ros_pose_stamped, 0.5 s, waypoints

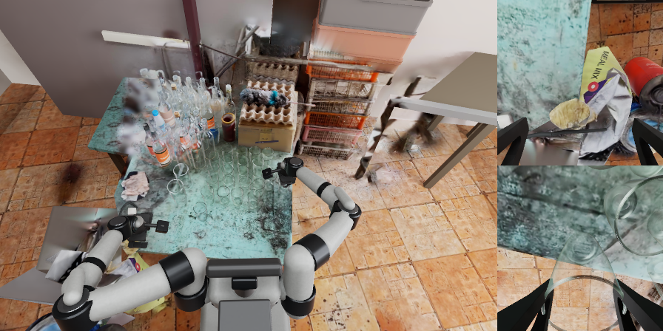R 513 -201 128, 0 0 -100, 99 12 0, 51. L 241 384 197, 1 -1 -100, -100 2 -1, 89. Camera -185 5 1291, 56 -3 -83, -4 -100 1
right_pose: {position: {x: 0.5134, y: -0.2012, z: 0.1277}, orientation: {x: -0.662, y: -0.750, z: -0.002, w: 0.000}}
right_gripper: {position: 0.0514}
left_pose: {position: {x: 0.2406, y: 0.3838, z: 0.1965}, orientation: {x: 0.698, y: -0.716, z: 0.005, w: 0.000}}
left_gripper: {position: 0.0889}

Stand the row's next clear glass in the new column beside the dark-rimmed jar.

right_pose: {position: {x: 0.3840, y: -0.1064, z: 0.1293}, orientation: {x: -0.665, y: -0.746, z: 0.001, w: 0.003}}
right_gripper: {position: 0.0468}
left_pose: {position: {x: 0.2405, y: 0.3838, z: 0.1963}, orientation: {x: 0.698, y: -0.716, z: 0.005, w: 0.000}}
